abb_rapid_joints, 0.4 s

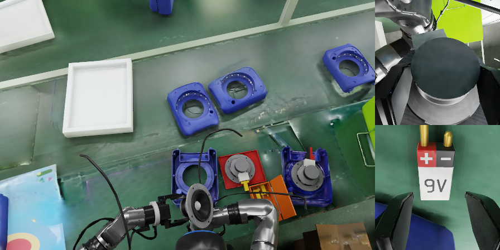R joints -72 -31 84 -19 -45 -23 73, 172 0 46, 14 9 -99, -51 86 1, 44. L joints -89 108 -66 -44 95 -10 39, 190 29 302, 18 -92 -35, 97 11 20, 52. Camera 47 34 1167, 42 -2 -91, -6 -100 0
T_ROB_R: MoveAbsJ [-71.8,-30.9,84.4,-19.3,-45.3,-23.2,72.6], vmax, fine, tool0;
T_ROB_R: g_MoveTo 43.9;
T_ROB_L: MoveAbsJ [-89.1,107.8,-65.6,-44.1,94.8,-9.5,39.0], vmax, fine, tool0;
T_ROB_L: g_MoveTo 51.9;

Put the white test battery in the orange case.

T_ROB_R: MoveAbsJ [-69.8,-29.2,86.7,-13.7,-49.8,-24.1,68.1], vmax, fine, tool0;
T_ROB_R: g_MoveTo 44.7;
T_ROB_L: g_MoveTo 10.6;
